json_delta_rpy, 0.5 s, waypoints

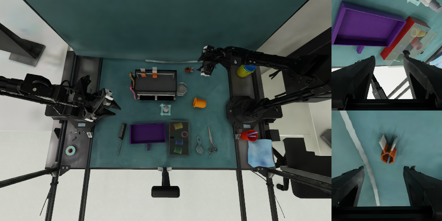R 268 -197 94, 25 34 -91, -97 10 -23, 46. L -38 222 221, -9 -58 -81, 53 -72 45, 34. Camera -154 5 783, 21 -1 -98, 1 -100 1

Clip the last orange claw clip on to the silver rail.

{"right": {"position": {"x": 14.3, "y": 18.0, "z": -71.1}, "rotation": {"roll": -0.8, "pitch": 0.2, "yaw": 0.1}}, "left": {"position": {"x": -0.2, "y": 0.2, "z": -0.2}}}
